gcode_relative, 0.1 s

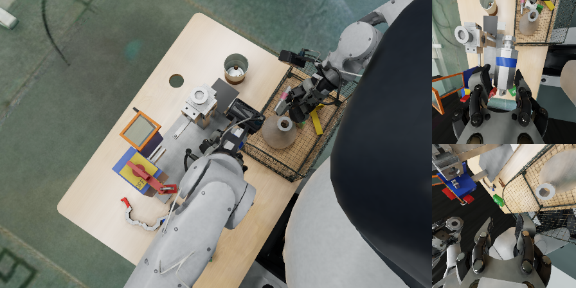R 207 -212 238, 28 65 -70, -60 -45 -66, 49. L 278 -32 346, 17 -42 -89, -98 -2 -17, 47. Camera 220 101 1107, 11 -17 -98, -84 -54 0

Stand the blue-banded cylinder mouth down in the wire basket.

T1 G91 G1 X5.3 Y7.6 Z9.2 A3.7 B0.6 C-0.8 S58.0
T2 G91 G1 X0.4 Y0.1 Z0.4 A0.0 B0.0 C0.0 S0.0
